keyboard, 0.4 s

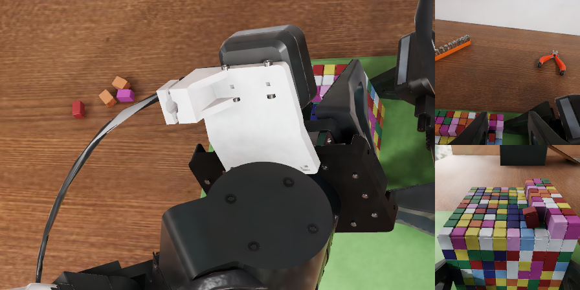R -151 670 336, -98 14 17, 17 0 99, 81. L -155 576 336, 20 30 93, 98 -12 -17, 32. Camera 698, -33 83 44, 93 37 0

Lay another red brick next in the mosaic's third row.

R> x2 L> f8 w1 i1
